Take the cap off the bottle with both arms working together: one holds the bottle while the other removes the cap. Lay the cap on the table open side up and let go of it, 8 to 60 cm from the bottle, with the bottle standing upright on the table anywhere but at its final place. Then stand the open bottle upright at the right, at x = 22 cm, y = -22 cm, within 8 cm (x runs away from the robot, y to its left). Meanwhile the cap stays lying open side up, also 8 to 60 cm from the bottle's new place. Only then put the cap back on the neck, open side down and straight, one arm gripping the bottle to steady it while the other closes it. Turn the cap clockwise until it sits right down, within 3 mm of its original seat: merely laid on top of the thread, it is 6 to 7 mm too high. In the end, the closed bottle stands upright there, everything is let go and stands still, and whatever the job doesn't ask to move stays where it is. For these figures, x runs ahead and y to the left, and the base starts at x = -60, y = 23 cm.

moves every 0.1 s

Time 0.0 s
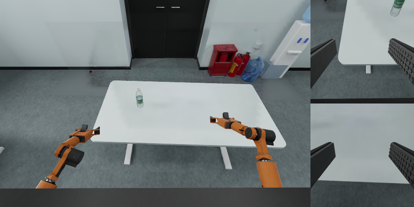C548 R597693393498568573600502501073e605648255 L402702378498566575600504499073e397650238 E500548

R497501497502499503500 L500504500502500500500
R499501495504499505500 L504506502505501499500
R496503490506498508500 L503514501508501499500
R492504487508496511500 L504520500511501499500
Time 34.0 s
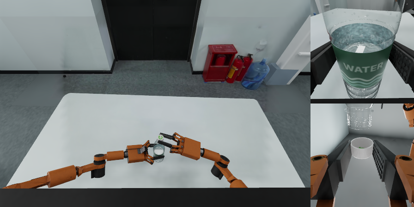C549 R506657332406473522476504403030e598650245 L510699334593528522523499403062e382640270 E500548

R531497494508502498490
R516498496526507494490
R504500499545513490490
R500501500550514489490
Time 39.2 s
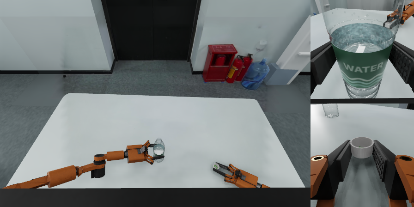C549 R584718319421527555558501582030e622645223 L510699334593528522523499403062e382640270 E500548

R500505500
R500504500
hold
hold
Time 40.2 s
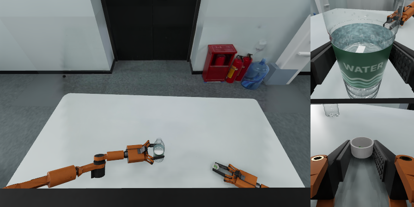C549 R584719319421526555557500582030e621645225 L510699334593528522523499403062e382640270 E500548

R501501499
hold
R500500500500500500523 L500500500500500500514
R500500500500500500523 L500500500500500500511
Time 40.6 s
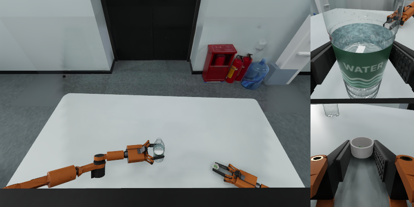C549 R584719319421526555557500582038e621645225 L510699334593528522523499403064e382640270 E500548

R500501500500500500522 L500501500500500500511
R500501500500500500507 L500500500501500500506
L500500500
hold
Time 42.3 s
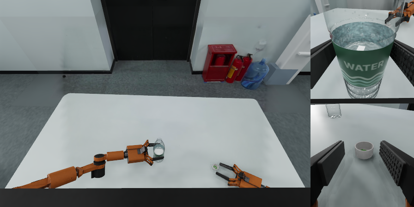C549 R587716316421527555557501582051e623644221 L510700334593528522523500403070e383642267 E500548

hold
hold
hold
L500500500500500500460
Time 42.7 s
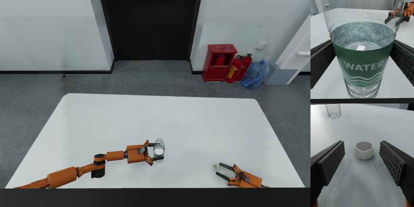C549 R587716316421527555557501582051e623644221 L510700334593528522523500403066e383642267 E500548

L500500500500500500460
L500500500500500500460
L500501500499500500460
L500501500499500500460
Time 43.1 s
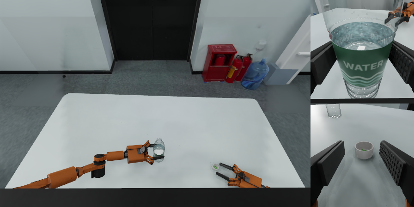C549 R587716316421527555557501582051e623644221 L510700334593528522523500403062e383642267 E500548

L502493500
L503486500
L516484499
L528484499
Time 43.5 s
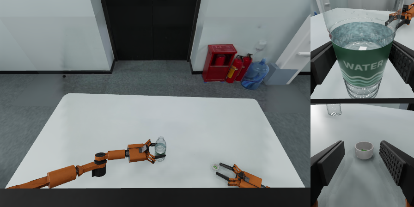C549 R587716316421527555557501582051e623644221 L514696334593529523524499403062e383641269 E500548

L520489499501501500490
L522496500
L531499499500501500490e529507500
L537498498e535507500
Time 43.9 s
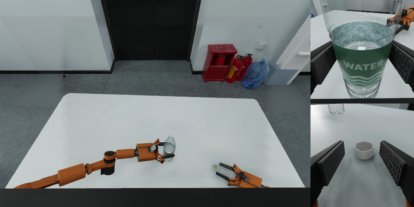C549 R587716316421527555557501582051e623644221 L526694333593529521523499403062e391642271 E500548

L525498498501502500490
L524499499
L531499499e531503501
L537498498500501500490e537503499
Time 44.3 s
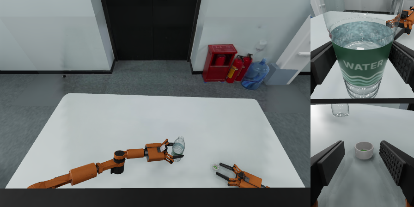C549 R587716316421527555557501582051e623644221 L537694333593530520521499402062e402643271 E500548

L525499499
L525500499500501499490
L528502499
L528501498500502500490
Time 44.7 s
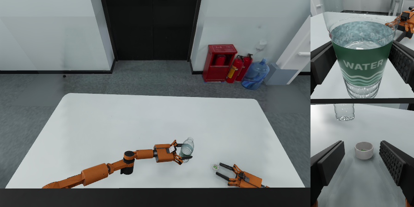C549 R587716316421527555557501582051e623644221 L548695332594530519520499402062e414643271 E500548

L523500499
L517503500
L512507499
L509507499
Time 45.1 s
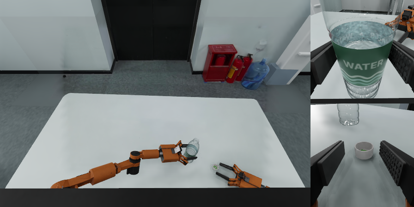C549 R587716316421527555557501582051e623644221 L554698332594530518519500402062e421642272 E500548

L507505499
L506503500
L505503500
L503501500
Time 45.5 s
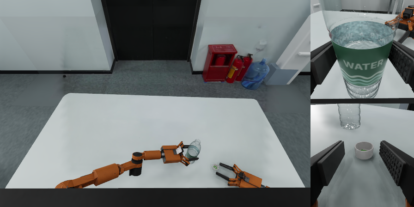C549 R587716316421527555557501582051e623644221 L556699331594530518519499402062e425641272 E500548

L501502500
L501504500
L501505500
L500504500
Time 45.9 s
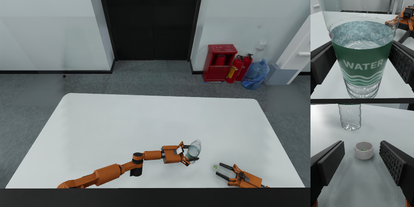C549 R587716316421527555557501582051e623644221 L557700331594529518518500402062e427641272 E500548

L500502500500500500514
L500501500499500500511
L500501500499500500511
L500501500500500500506
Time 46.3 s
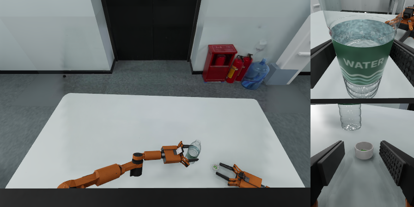C549 R587716316421527555557501582051e623644221 L557700331594529517519499402070e427641272 E500548

hold
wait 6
R499502501
R498503502
R497505504
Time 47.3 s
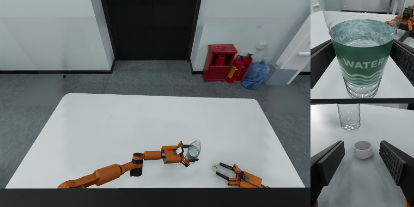C549 R587717316421527555557501582051e623644222 L557700331594529517519499402070e427641272 E500548

R496506505
R496505505
R498503503
R498502502
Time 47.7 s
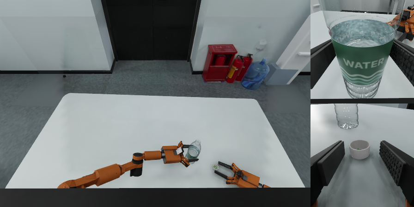C549 R586718318421526555558501582051e622645224 L557700331594529517519499402070e427641272 E500548

R497503502
R497504502
R497503502
R498502502
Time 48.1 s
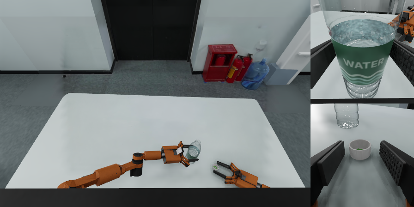C549 R585719319421526555557501582051e622645226 L557700331594529517519499402070e427641272 E500548

R498502501
R499501500500500500460 L500500500500500500460
R499501500500500500460 L500500500500500500460
R499501500500500500460 L500500500500500500460
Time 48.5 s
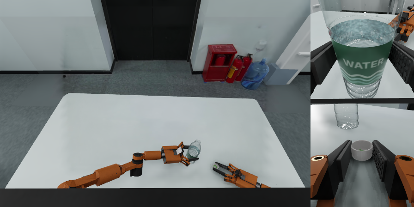C549 R585719319421526555557500582030e621645226 L557700331594529517519499402062e427641272 E500548

R500501500500500500471 L500500500500500500460
R500501500500500500471 L500500500500500500460
R500501500500500500471
R500501500
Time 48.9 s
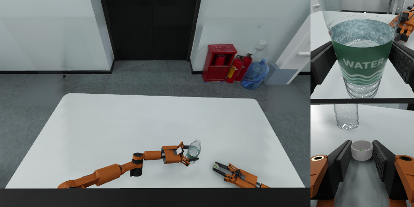C549 R585719320421525555557500582030e621645226 L557700331594529517519499402062e427641272 E500548

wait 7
R499491500
R499481500
R493470500499498506490
R488462503497496511490
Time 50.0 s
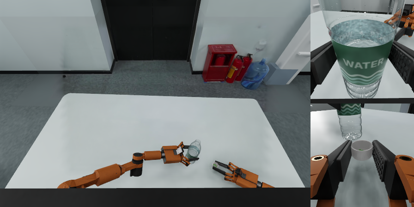C549 R581710319418522553555506583030e621645222 L557700331594529518519499402062e427641272 E500548

R485459505497495513490
R483458506497495514490
R482459506496495515490
R483459507496494515490
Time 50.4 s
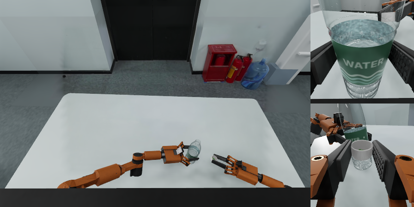C549 R575692322411507546546523586030e621645226 L557700331594529518519499402062e427641272 E500548

R483458507495494514490
R483458507495493514490
R482459505495492514490
R483458506494492514490
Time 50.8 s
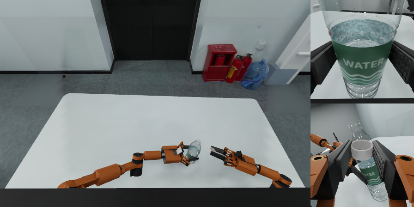C549 R568674325407491537531539587030e619646232 L557700331594529518519499402062e427641272 E500548

R483458506494492514490
R483458507494492514490
R485466506495493511490
R488474504496494509490
